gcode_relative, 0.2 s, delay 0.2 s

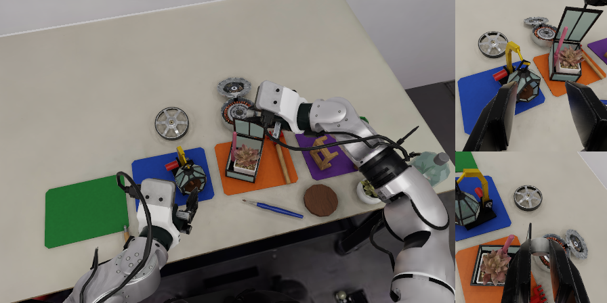R 429 -65 181, 53 71 -46, 85 -41 34, 17. L 301 95 168, 80 -41 -43, -41 -91 9, 44. Camera 68 60 712, 47 -10 -88, -20 -98 0

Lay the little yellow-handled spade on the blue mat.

T1 G91 G1 X-3.2 Y1.9 Z-0.4 A-0.5 B-0.7 C0.1 S15.1
T2 G91 G1 X-11.8 Y12.4 Z-10.9 A1.0 B2.4 C0.8 S50.4
